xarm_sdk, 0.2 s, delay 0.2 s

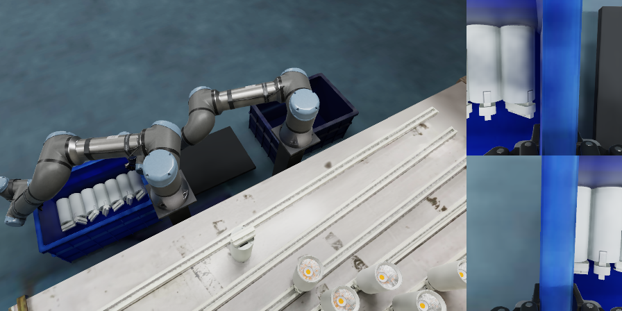R -472 -969 283, 0 0 -100, 2 100 0, 31. L -454 -393 277, 1 1 -100, 2 100 1, 31. Camera 570 -327 1803, -47 25 -85, 48 88 0
right.set_servo_cartesian([-471.6, -969.1, 283.2, -179.9, 0.0, 178.8])
right.set_gripper_position(303)
left.set_servo_cartesian([-454.0, -393.2, 276.9, 179.6, 0.4, 179.0])
left.set_gripper_position(303)

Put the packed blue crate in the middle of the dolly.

right.set_servo_cartesian([-471.6, -968.7, 283.2, -180.0, 0.0, 178.8])
right.set_gripper_position(247)
left.set_servo_cartesian([-451.4, -387.8, 283.9, 179.7, 0.4, 179.0])
left.set_gripper_position(335)
